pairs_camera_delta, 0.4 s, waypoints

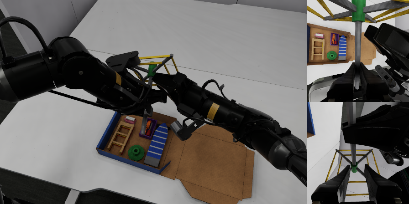R 17 -46 514, -78 -44 44, -29 -37 -88, 33. L -17 21 505, 47 37 80, 87 -7 -48, 10. Camera 689, 0 -59 -81

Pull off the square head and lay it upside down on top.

R: position x=-16 y=-8 z=+16 rotation rx=-0.7 ry=+0.5 rz=+0.0 grip=+1 | L: position x=+0 y=+0 z=+0 grip=-10
